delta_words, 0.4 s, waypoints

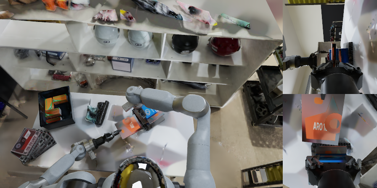R 7 1152 509, 11 99 8, -57 0 82, 86. L -119 1161 384, 88 3 48, -3 100 1, 7. Camera 1294, 1 87 50, 100 -1 0

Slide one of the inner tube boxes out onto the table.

R left 9 near 7 tipaway 0 close 1 L right 74 down 24 near 89 tipnear 3 cw 23 tipleft 8 close 7
